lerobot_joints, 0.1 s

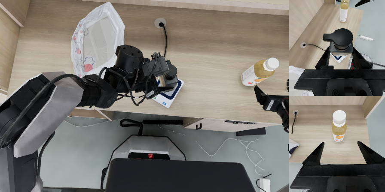R joints -15 109 -9 -77 14 -8, 351 -396 162, 80 -1 -60, -1 -100 0, 101. L joints -37 120 -67 -22 -22 31, 368 -38 206, 26 -79 -55, -95 -31 -1, 60. Camera 156 26 837, 23 1 -97, 2 -100 0
{"right_j1.pos": -14.5, "right_j2.pos": 109.4, "right_j3.pos": -8.8, "right_j4.pos": -77.4, "right_j5.pos": 13.5, "right_j6.pos": -8.2, "right_grip.pos": 95, "left_j1.pos": -37.3, "left_j2.pos": 120.1, "left_j3.pos": -67.3, "left_j4.pos": -21.8, "left_j5.pos": -22.1, "left_j6.pos": 30.6, "left_grip.pos": 57}

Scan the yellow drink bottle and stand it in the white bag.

{"right_j1.pos": -12.3, "right_j2.pos": 118.5, "right_j3.pos": -14.7, "right_j4.pos": -81.4, "right_j5.pos": 11.8, "right_j6.pos": -6.9, "right_grip.pos": 89, "left_j1.pos": -37.3, "left_j2.pos": 120.1, "left_j3.pos": -67.3, "left_j4.pos": -21.8, "left_j5.pos": -22.1, "left_j6.pos": 30.5, "left_grip.pos": 18}
